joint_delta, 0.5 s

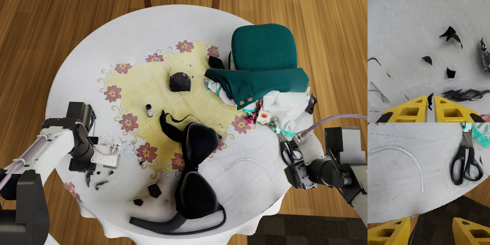R joints 4 74 59 -53 -8 -20, 286 -263 153, 36 18 -92, 43 -90 0, 38. L joints 1 103 65 -51 0 92, 312 319 36, 1 0 -100, -100 0 -1, 4. Camera 32 34 904, 45 1 -90, 5 -100 1

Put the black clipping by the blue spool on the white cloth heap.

R500500500500500500501 L492519471538499486499
